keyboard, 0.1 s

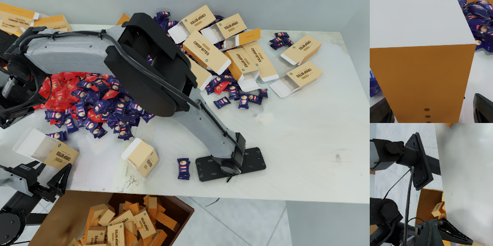R -432 420 206, -66 58 -47, 12 71 70, 0. L -368 550 142, 32 22 92, 94 3 -34, 72. Camera 599, -1 90 44, 100 1 0

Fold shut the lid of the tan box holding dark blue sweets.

L> w1
